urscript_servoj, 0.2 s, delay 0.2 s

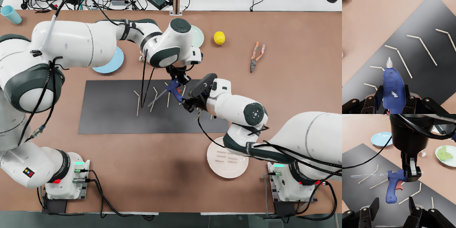R joints -20 -19 85 -156 6 195 23, 289 -41 214, 52 47 -71, 68 -73 1, 61. L joints -36 27 -20 -102 11 126 -18, 394 9 156, 0 0 -100, -68 -73 0, 43. Camera -105 33 1017, 36 0 -93, 1 -100 0
servoj([-0.3526, -0.3275, 1.4921, -2.7162, 0.1041, 3.3953, 0.4013]) # right
rq_move(80) # right
servoj([-0.6262, 0.4759, -0.3566, -1.7749, 0.1925, 2.1991, -0.3121]) # left
rq_move(132) # left

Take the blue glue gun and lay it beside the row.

servoj([0.4197, -0.3542, 0.6577, -2.9524, 0.0915, 3.3739, 0.2830]) # right
rq_move(81) # right
servoj([-0.5075, 0.3022, -0.3832, -2.0657, 0.1469, 2.3201, -0.1106]) # left
rq_move(247) # left
